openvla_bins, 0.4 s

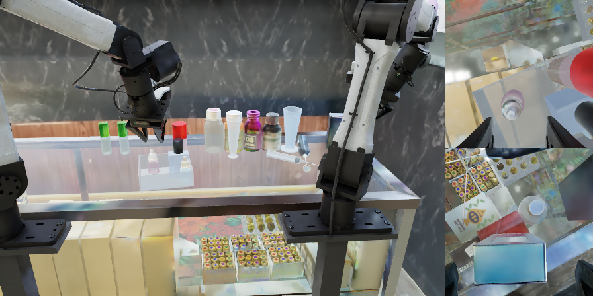R 369 -83 907, -40 77 50, 40 -35 85, 81. L -167 -27 852, 7 69 72, 98 7 -16, 38. Camera 409, 0 -92 -39

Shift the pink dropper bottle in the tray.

128 128 128 128 128 128 212 128 129 129 128 128 128 100
